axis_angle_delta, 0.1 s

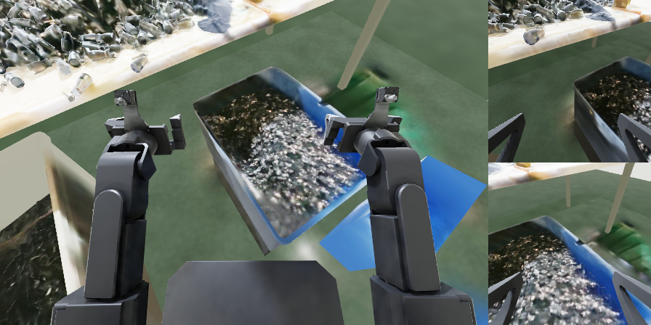R 557 -220 -7, 93 3 -38, 2 -100 -3, 99. L 550 225 0, 94 0 -35, 1 -100 1, 99. Base. Camera 220 24 381, 50 0 -87, 0 -100 -1

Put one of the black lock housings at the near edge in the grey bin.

right position: 0.0 0.0 0.0; gripper: 10.0
base: 0.9 0.3 -0.4
